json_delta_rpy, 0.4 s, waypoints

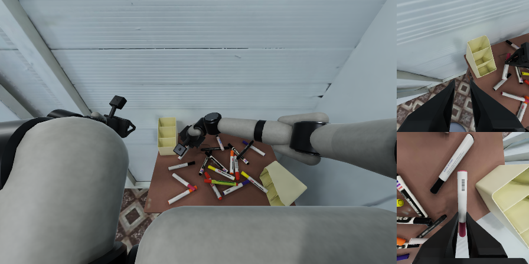R 526 104 71, 18 20 -96, 52 81 27, 15. L 513 344 207, 66 -26 -71, -36 -93 0, 29. Base. Camera 63 58 641, 70 0 -72, 0 -100 0

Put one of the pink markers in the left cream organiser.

{"right": {"position": {"x": 2.0, "y": 34.7, "z": 44.2}, "rotation": {"roll": -8.7, "pitch": -18.8, "yaw": 14.6}, "grip": 0.00}, "left": {"position": {"x": 0.2, "y": -0.2, "z": 0.2}, "rotation": {"roll": 0.0, "pitch": 0.0, "yaw": -0.1}, "grip": 0.34}}
